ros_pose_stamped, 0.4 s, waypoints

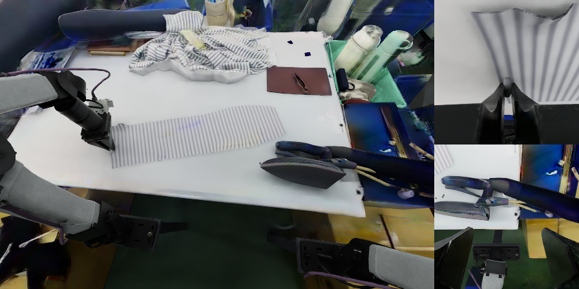R 276 -348 298, 45 0 -89, -1 -100 0, 87. L 249 423 21, -1 -1 -100, 26 -97 1, 9. Camera 52 -1 548, 41 10 -91, 12 -99 -5
right_pose: {position: {x: 0.2764, y: -0.3477, z: 0.2984}, orientation: {x: -0.972, y: 0.004, z: -0.233, w: 0.000}}
right_gripper: {position: 0.0870}
left_pose: {position: {x: 0.2492, y: 0.4232, z: 0.0206}, orientation: {x: 0.991, y: 0.132, z: -0.004, w: 0.006}}
left_gripper: {position: 0.0086}

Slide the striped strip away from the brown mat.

left_pose: {position: {x: 0.2444, y: 0.5363, z: 0.0279}, orientation: {x: 0.994, y: 0.106, z: -0.003, w: 0.006}}
left_gripper: {position: 0.0000}
